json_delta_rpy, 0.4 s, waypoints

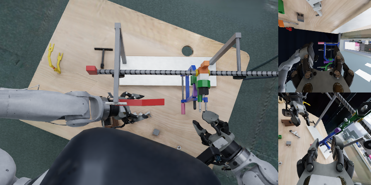R 314 -148 236, 44 89 -9, 72 -29 64, 42. L 293 35 120, 38 -74 -56, 88 48 -5, 64. Camera 193 9 1092, 15 6 -99, 37 -93 0

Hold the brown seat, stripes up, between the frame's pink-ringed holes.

{"right": {"position": {"x": -37.2, "y": 18.6, "z": -20.2}, "rotation": {"roll": 8.3, "pitch": 34.7, "yaw": -1.7}, "grip": 0.46}, "left": {"position": {"x": -46.5, "y": 69.7, "z": -40.6}, "rotation": {"roll": 29.2, "pitch": 13.7, "yaw": 5.8}, "grip": 0.85}}
